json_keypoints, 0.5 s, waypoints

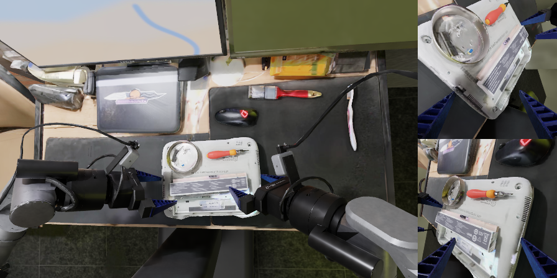R 234 -218 84, 27 66 -70, 25 -75 -61, 103. L 212 -6 88, -3 -72 -69, -47 -60 65, 103. Camera 298 -205 710, 7 14 -99, 1 -99 -14
{"right": {"points": [201.6, -296.8, 168.7, 219.0, -171.5, 122.0, 249.5, -264.5, 46.8]}, "left": {"points": [215.1, 80.5, 170.7, 182.7, -43.1, 127.4, 240.5, 31.3, 47.7]}}

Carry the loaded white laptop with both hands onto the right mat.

{"right": {"points": [203.2, -326.0, 173.7, 217.2, -197.9, 133.9, 250.5, -285.5, 54.1]}, "left": {"points": [216.1, 24.0, 179.6, 182.6, -101.3, 142.4, 242.0, -31.9, 59.5]}}
